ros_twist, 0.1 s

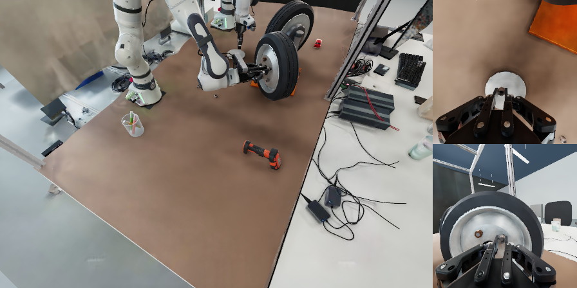R 621 -245 238, 68 74 0, 73 -67 -9, 20. L 286 160 73, -1 0 -100, 51 -86 0, 21. Camera 853 -1130 863, -29 48 -83, 87 50 -2

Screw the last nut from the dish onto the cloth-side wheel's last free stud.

right_twist: {linear: {x: 0.005, y: 0.011, z: -0.001}, angular: {x: 0.00, y: 0.00, z: 0.00}}
right_gripper: {position: 0.000}
left_twist: {linear: {x: -0.003, y: 0.002, z: 0.006}, angular: {x: 0.00, y: 0.00, z: 0.00}}
left_gripper: {position: 0.000}
